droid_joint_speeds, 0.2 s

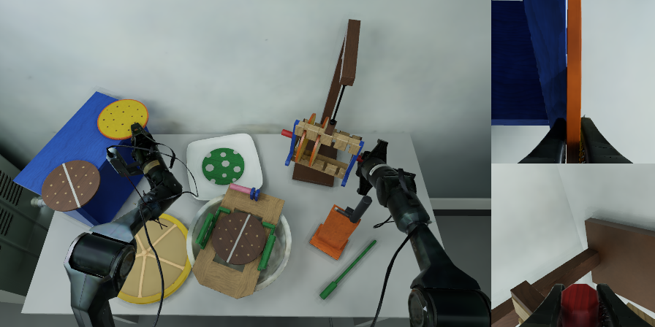R joints -2 93 -65 -4 18 110, 458 -311 189, 74 -4 -68, -64 29 -71, 17. L joints -15 114 -69 -55 -59 -55, 536 302 229, 88 48 0, 0 0 100, 6. Camera -2 -11 944, 51 2 -86, 0 -100 -2

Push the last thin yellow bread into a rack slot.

[0.00, 0.00, 0.00, 0.00, 0.00, 0.00, 1.00, -0.02, -0.17, 0.06, -0.02, 0.09, 0.13, 1.00]
